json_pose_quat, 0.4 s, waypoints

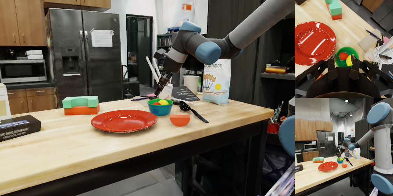R 595 65 117, 47 12 -88, 47 -87 14, 52. Camera -35 723 292, 71 -66 -23, -68 -73 -1
{"arm": {"position": [0.595, 0.065, 0.117], "rotation": [0.005, 0.935, 0.253, 0.249], "gripper": 0.052}}

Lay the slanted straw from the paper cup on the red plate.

{"arm": {"position": [0.690, -0.008, 0.199], "rotation": [0.038, 0.827, 0.201, 0.524]}}
